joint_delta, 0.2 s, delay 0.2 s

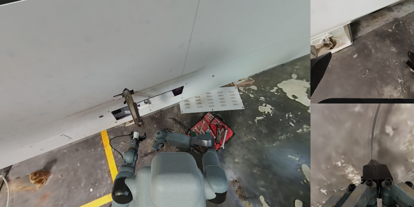R joints -17 79 -66 70 -30 -15 -62, 328 40 37, -4 3 -100, 58 81 0, 1. L joints 92 -76 -28 -115 -11 30 0, 418 211 226, 80 -11 -59, -13 -99 1, 101. Camera 16 56 1563, 45 1 -89, 0 -100 -1

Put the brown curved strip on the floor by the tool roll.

R491507492488493507511499
